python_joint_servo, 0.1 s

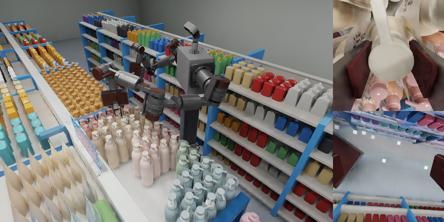R joints 140 -55 -96 -115 55 137 -8, 405 -427 99, 29 3 -96, 60 -79 16, 84. L joints -16 73 6 -61 76 -97 48, 561 255 218, -1 0 -100, 100 -3 -1, 33. Torso joints 364. Base. Camera 503 1306 932, -19 -80 -56, -97 23 0
right.servo_j([2.447, -0.952, -1.669, -2.013, 0.964, 2.394, -0.138])
right.gripper.move(0.084)
left.servo_j([-0.278, 1.274, 0.097, -1.059, 1.331, -1.694, 0.837])
left.gripper.move(0.033)
torso.move(0.364)
base.move(0.000, 0.000, 0.000)

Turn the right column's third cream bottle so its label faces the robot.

left.servo_j([-0.268, 1.273, 0.096, -1.068, 1.338, -1.687, 0.856])
left.gripper.move(0.026)
